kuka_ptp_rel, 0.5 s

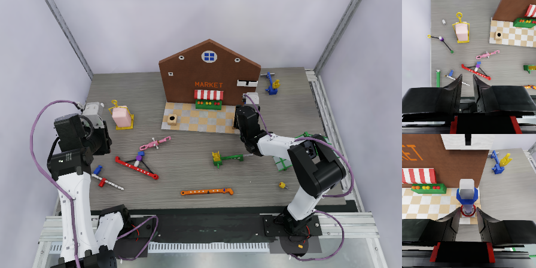R joints 29 97 47 25 32 14, 427 -164 92, 92 -9 -39, -10 -100 0, 40. L joints 14 50 60 -51 11 9, 240 338 236, 76 -1 -65, 0 -100 1, 25. Camera -162 7 966, 50 1 -87, -1 -100 -2

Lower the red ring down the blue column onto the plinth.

R: PTP_REL {A1 0.02, A2 0.84, A3 -0.81, A4 1.61, A5 0.02, A6 0.01}
R: GRIP(0.0)
L: GRIP(26.2)
